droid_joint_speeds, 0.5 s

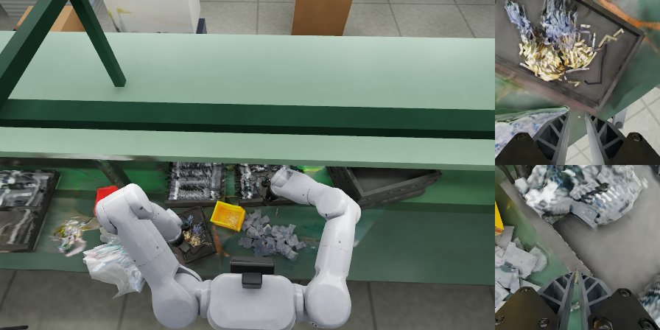R joints 3 -73 -47 -68 98 33 14, 505 -64 67, 14 21 -97, 82 -57 0, 2. L joints 136 61 -77 -123 -109 11 -1, 247 317 104, 0 1 -100, -63 -78 0, 15. Camera -103 -2 1382, 52 3 -86, 4 -100 -1

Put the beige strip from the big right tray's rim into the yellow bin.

[0.16, 0.10, 0.01, -0.19, 0.02, 0.06, -0.02, 1.00, 0.00, 0.00, 0.00, 0.00, 0.00, 0.00, 0.00, 0.80]
